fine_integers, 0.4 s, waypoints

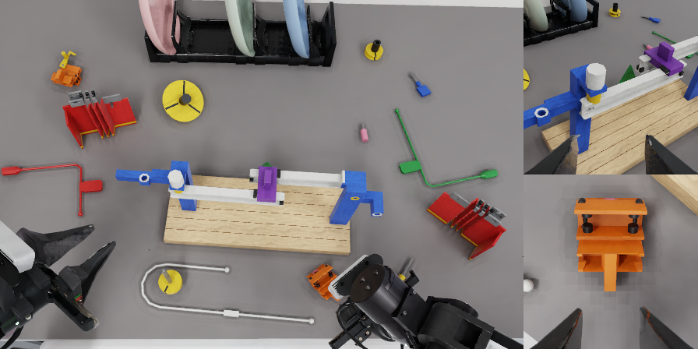R 131 -175 64, 33 25 -91, 61 -79 0, 30. L 168 189 273, 70 -60 -38, -61 -78 11, 34. Camera -5 9 853, 42 -4 -91, 0 -100 4
13106,-17504,6433,-27935,-9449,-5983,3006,16770,18881,27267,21940,-6654,14066,3359

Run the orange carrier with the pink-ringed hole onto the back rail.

13426,-17192,5711,-27920,-9452,-5958,2874,16703,18818,27365,21945,-6642,14109,3396
